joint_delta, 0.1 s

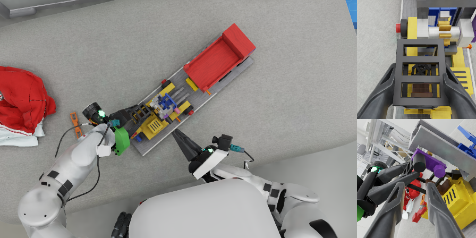R joints -15 -23 61 -3 81 -1 -37, 247 -11 118, 88 47 1, 25 -44 -87, 19. L joints -69 44 -98 11 -63 -13 -5, 317 74 110, 40 -77 -50, -89 -46 0, 34. Camera 204 9 1023, 9 -3 -100, -22 -97 1

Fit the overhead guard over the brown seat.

R500500500500500500500501 L506493497513504497493466
